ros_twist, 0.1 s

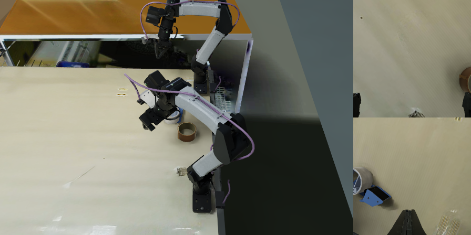R 211 -282 223, 27 32 -91, 31 -92 -23, 0. L 190 159 236, 35 -28 -89, -61 -79 1, 90. Camera 64 978 1099, 3 -70 -72, -100 -4 0

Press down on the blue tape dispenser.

right_twist: {linear: {x: -0.071, y: 0.118, z: -0.132}, angular: {x: 0.31, y: 0.12, z: 0.52}}
right_gripper: {position: 0.000}
left_twist: {linear: {x: -0.083, y: -0.256, z: -0.123}, angular: {x: -0.04, y: -0.07, z: -0.75}}
left_gripper: {position: 0.090}
